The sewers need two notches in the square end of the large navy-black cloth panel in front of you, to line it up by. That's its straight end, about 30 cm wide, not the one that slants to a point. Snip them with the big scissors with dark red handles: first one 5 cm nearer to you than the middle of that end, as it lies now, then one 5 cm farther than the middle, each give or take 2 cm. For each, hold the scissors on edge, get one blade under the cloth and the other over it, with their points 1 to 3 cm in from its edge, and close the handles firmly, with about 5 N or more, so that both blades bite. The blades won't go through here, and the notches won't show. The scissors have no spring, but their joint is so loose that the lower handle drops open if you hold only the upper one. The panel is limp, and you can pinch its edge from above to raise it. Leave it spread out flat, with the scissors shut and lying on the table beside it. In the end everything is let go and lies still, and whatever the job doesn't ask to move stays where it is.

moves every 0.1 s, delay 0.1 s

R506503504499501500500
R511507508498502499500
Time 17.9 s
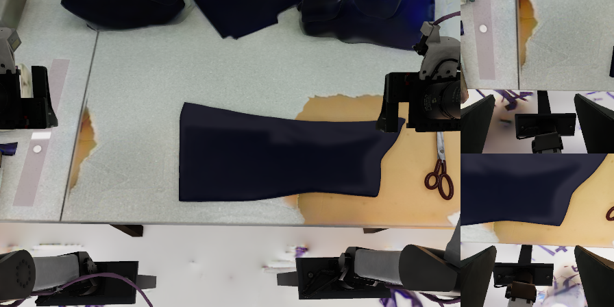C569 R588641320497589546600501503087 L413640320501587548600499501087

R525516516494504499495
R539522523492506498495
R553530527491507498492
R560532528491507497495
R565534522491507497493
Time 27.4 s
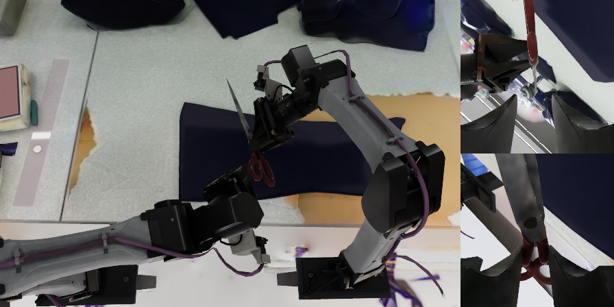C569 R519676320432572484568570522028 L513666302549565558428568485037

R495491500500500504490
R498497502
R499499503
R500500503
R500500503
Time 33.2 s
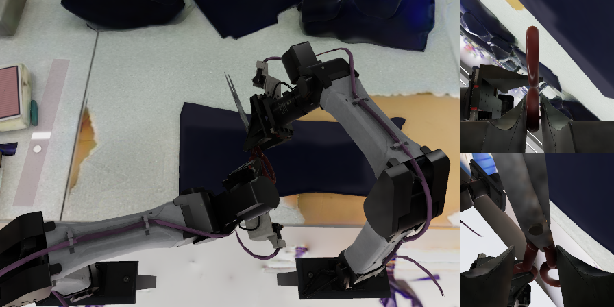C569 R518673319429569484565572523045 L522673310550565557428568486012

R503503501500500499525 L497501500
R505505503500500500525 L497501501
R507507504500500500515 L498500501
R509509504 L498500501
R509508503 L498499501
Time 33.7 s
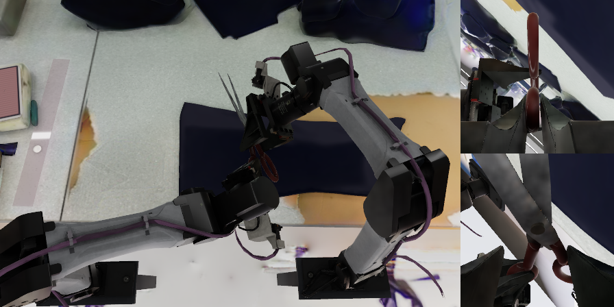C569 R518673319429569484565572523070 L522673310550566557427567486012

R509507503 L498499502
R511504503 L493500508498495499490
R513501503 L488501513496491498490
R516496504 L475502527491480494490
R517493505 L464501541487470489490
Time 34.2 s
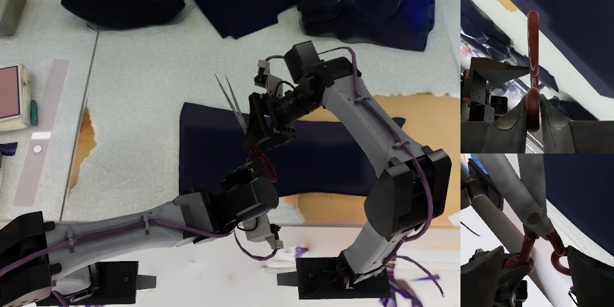C569 R520672319430569483566572523070 L519675311545569557427565480012

R518491508 L456499548485463485490
R519491509502500500500 L459494546485461481490
R517494510502500498500 L461491540485461478490
R514498510502499496500 L462492536486460477490
R510505510501499493500 L461494531487460477490
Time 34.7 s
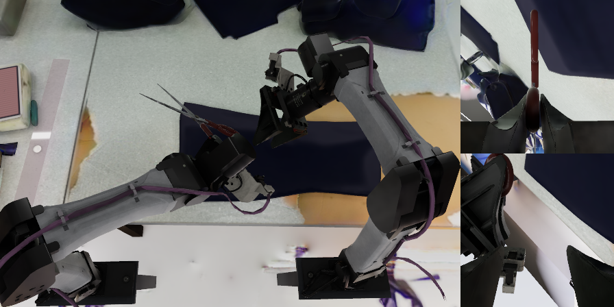C569 R525667321430570484566571523070 L495678329523575562457565437012

R508511510501500490500 L461496528487460477490
R503517510501500487495 L461496524488460477490
R499520510501501484495 L461495522489459477490
R494523508500502483494 L462494518491459477490
R494524510501503482500 L462494516492459477490
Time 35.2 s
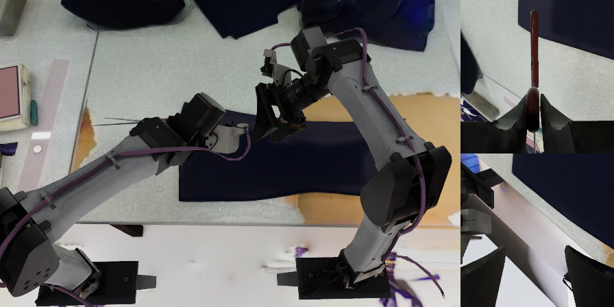C569 R523670323440578485574562525065 L474679337505581558510557419012

R493524513502505481495 L463495512493458478490
R493524515503505481500 L463495511494458478490
R492524515505506481495 L465495508496458478490
R492523515506507482500 L465494507496457479490
R491522515506508482495 L466493504497457479490
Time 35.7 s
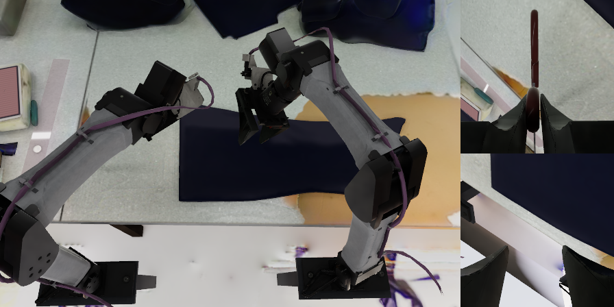C569 R517677326456589491585545527058 L453679339490586549562544435012

R490521516507508483500 L468493504498457480490
R490521517508509483495 L469493501499456480490
R490520517509509483500 L470493500499456481490
R489518517510510484495 L471493499500456481490
R488518518511510485500 L472492499501456481490
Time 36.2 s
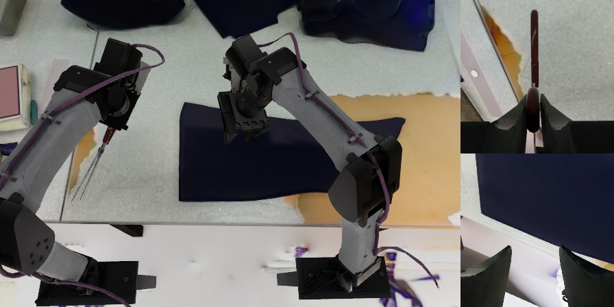C569 R508683329470595503593528525051 L435677338479590538593530479012

R487517517512510486495 L473492497502455482490
R486516517513511487500 L474492496502455483490
R486514517514511488495 L476491496502455483490
R485513517514512488500 L477491496503455484490
R485512517514512489495 L478491495504454484490
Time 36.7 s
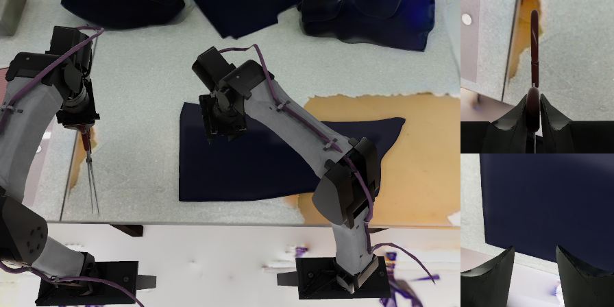C569 R498687331481596519597515521045 L419674333473593524592518534012

R484512516515512490500 L478491494504454485490
R484510515516512491495 L479490493504454486490
R484508515517512492500 L479489494504454486490
R484508515516512493495 L480489494505454487490
R485509515516511494500 L480490494505453487490
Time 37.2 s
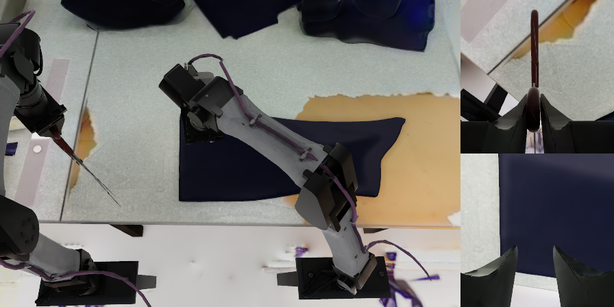C569 R487689332489592536599506514038 L405671327472596509559509580012

R487512514514510495500 L481490493505453488490
R488513513512510495500 L482490492505453488490
R490516512510508495500 L490496495505459489490
R490519512509507496500 L497503498505465488490
R492521511507506496500 L512517502504476487490
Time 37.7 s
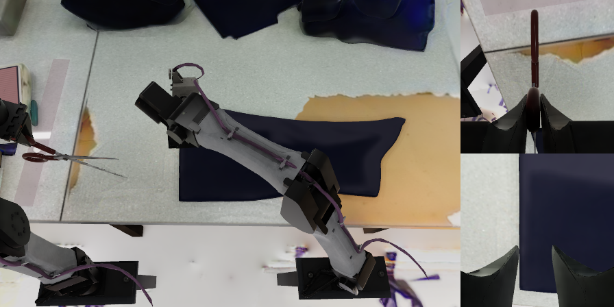C569 R479693333493588547600504508037 L394668321475597498511504599012

R493522510505505496500 L523531502503484485490
R494522510504504496500 L532539501502491483490
R494521510504504497500 L536537500502494483490
R496518510504503497500 L537532500503495484490
R497516509504503497500 L538529500504496484490
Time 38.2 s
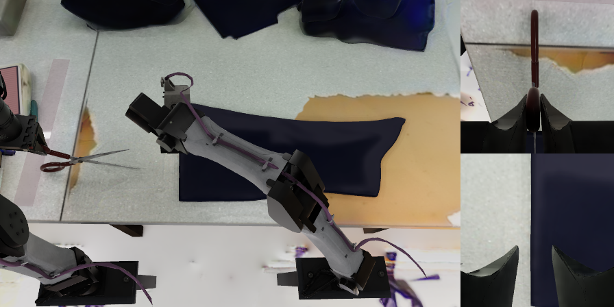C569 R474700333494587549600503506037 L398685320486599495500505600012

R500513509504503497500 L534521500504496485490
R501510509504503497500 L530514500503497486490
R503508509504503497500 L524505501503497489490
R504507509503503496500 L519500501502497491490
R504507509503502496500 L516497501502497493490
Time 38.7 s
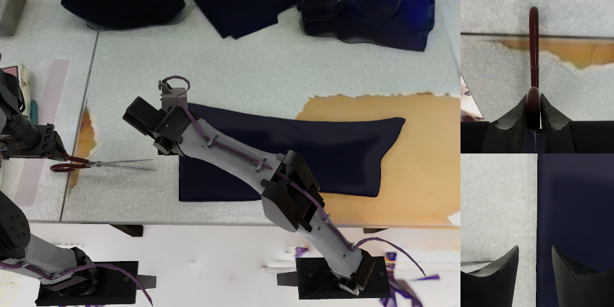C569 R472702333494587549600504505037 L404693320494600496499504600012

R506507508503502496500 L515497501502497493490
R507508506503502495500 L514497501502497493490
R507507505502502496500 L514497501502497493490
R505506504501501497500 L513497501502498494490
R503503502 L511497501502499495490
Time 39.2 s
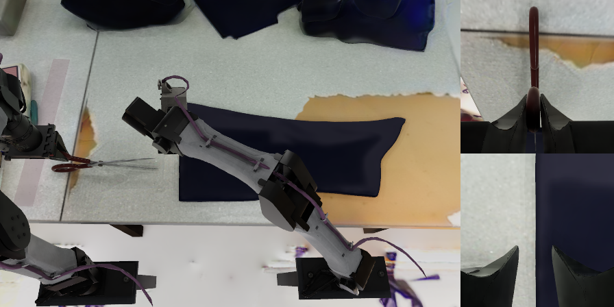C569 R473704335497586551600501504037 L406693320496600497497503600012

R502501502 L508497501501499496490
L504498501
L502499501
hold
hold
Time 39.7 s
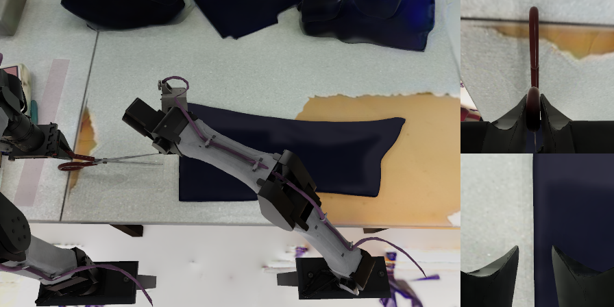C569 R473704335498585552600500504037 L408692321499600499496501600012

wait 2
R501507499
R502514498
R504524497
R506528496
R505522496 L499500502
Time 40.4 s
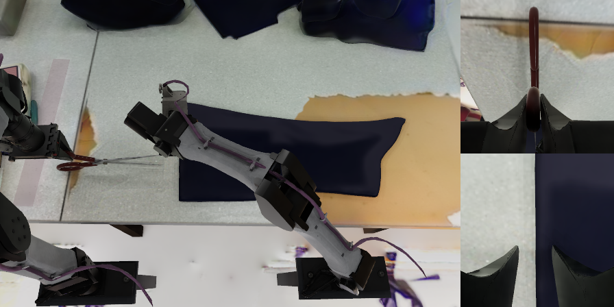C569 R473710335497585552600501504037 L408692321499600498496502600012

R504516496 L499500502
R505513496 L498500502
R505512495 L498500502
R505512494498499498500 L499500502
R505512494497499498500 L499500502
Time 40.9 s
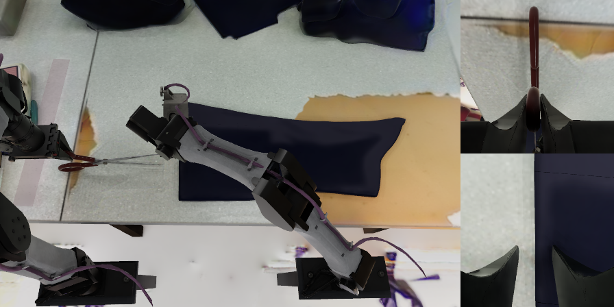C569 R473711336497584554600502504037 L408692321499600498496502600012

R505511494497499498500 L499500502
R505512494497499498500
R505511493497499498500
R505512493497499498500
R505512494497499498464
R506512494497499498464
R503512492496499500483
